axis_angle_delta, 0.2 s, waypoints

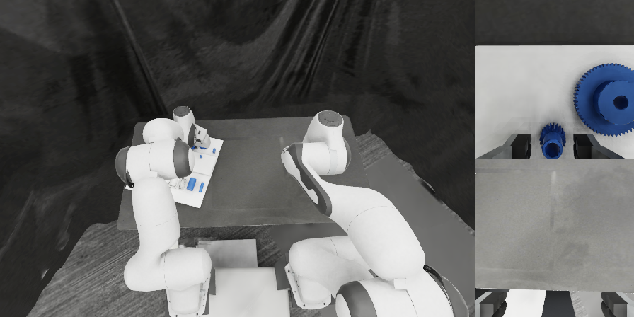R 334 -243 316, 2 1 -100, -1 -100 -1, 78. L 620 232 30, 0 0 -100, -33 -94 0, 34. Camera -95 38 1197, 47 -3 -88, -7 -100 -1

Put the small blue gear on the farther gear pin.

right gripper: 7.8
left position: -0.5 0.0 1.0; rotation: 0.13 0.39 0.91 0.5; gripper: 0.0
